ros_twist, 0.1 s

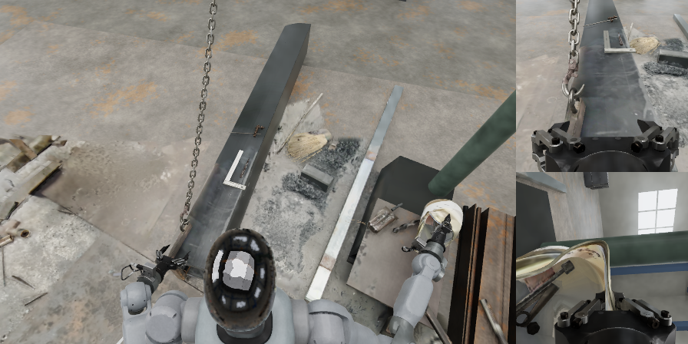R 501 -844 231, 81 -58 -9, 3 -11 99, 10. L 303 331 156, 79 -21 -57, -25 -97 1, 97. Camera -105 -39 1382, 56 3 -82, 6 -100 0

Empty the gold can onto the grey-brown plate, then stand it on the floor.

right_twist: {linear: {x: -0.003, y: 0.000, z: 0.003}, angular: {x: 0.00, y: 0.00, z: 0.00}}
right_gripper: {position: 0.000}
left_twist: {linear: {x: 0.000, y: 0.000, z: 0.000}, angular: {x: 0.00, y: 0.00, z: 0.00}}
left_gripper: {position: 0.097}
